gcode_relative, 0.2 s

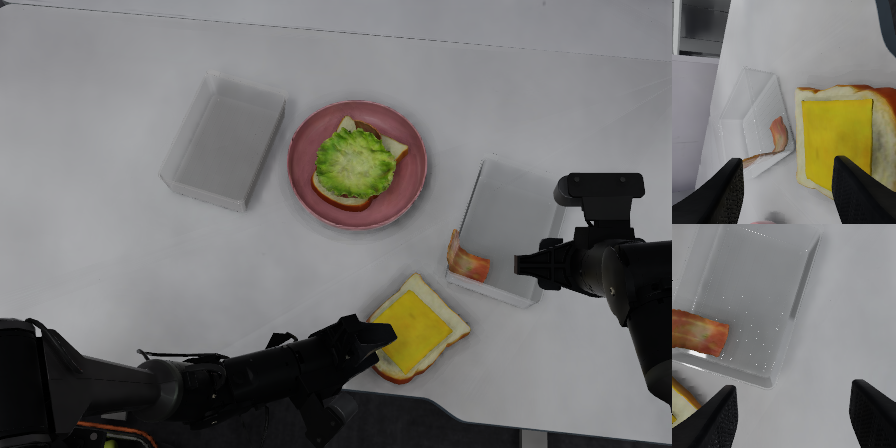R 287 -297 186, 38 -4 -92, 7 -99 8, 59. L 181 -80 101, 41 -80 -44, -34 31 -89, 48. Camera 7 -50 923, 37 4 -93, 11 -99 0

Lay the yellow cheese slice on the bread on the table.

T1 G91 G1 X0.0 Y0.0 Z0.0 A0.0 B0.0 C0.0 S60.4
T2 G91 G1 X-2.9 Y2.4 Z14.4 A-0.3 B-0.1 C-0.3 S48.3
